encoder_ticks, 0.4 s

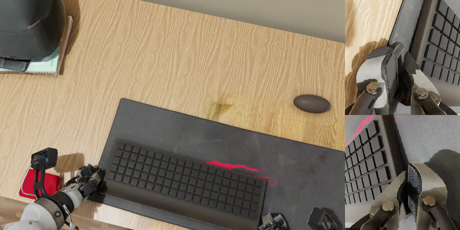R joints -128 -93 93 -129 -47 10 39, 275 -169 24, 70 29 -66, -31 -70 -64, 0. L joints 128 -69 -94 -122 24 10 -27, 278 240 22, 69 -31 -65, 29 -71 64, 0. Camera 223 44 873, 27 7 -96, 23 -97 0
589,990,3104,583,1508,2157,2490,0,3506,1258,979,658,2320,2164,1739,0

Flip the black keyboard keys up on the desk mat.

590,989,3096,587,1517,2147,2493,0,3500,1257,988,657,2313,2157,1732,0
